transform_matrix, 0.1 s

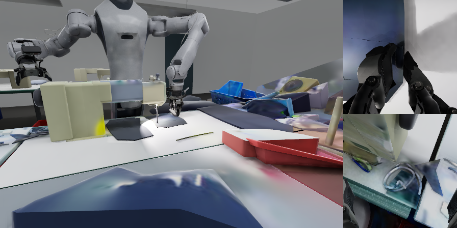R 250 -442 231, 75 32 -59, 38 -93 -2, 121. L 298 235 17, -1 0 -100, -23 97 0, 8. Camera 1241 -180 308, -89 36 -27, 38 93 0
right matrix: 0.548 0.380 0.745 0.250 0.211 -0.925 0.316 -0.442 0.810 -0.016 -0.587 0.231; gripper: 0.121
left matrix: -0.974 -0.228 -0.012 0.298 -0.228 0.974 -0.003 0.235 0.013 0.000 -1.000 0.017; gripper: 0.008

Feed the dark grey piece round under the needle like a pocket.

left matrix: -0.975 -0.224 -0.004 0.328 -0.224 0.975 -0.002 0.235 0.004 -0.001 -1.000 0.018; gripper: 0.000
